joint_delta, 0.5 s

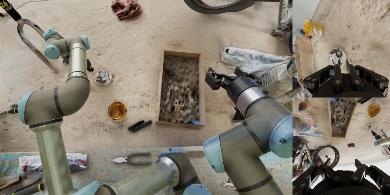R joints 22 -138 120 -101 -39 -50, 402 -252 618, 83 2 -56, 1 100 6, 88. L joints 101 -21 40 -87 -119 43, 750 325 78, -25 -53 -81, 34 74 -58, 21. Camera 102 27 1140, 38 -4 -92, -6 -100 3

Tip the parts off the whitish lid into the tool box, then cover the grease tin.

L499507504488498495501
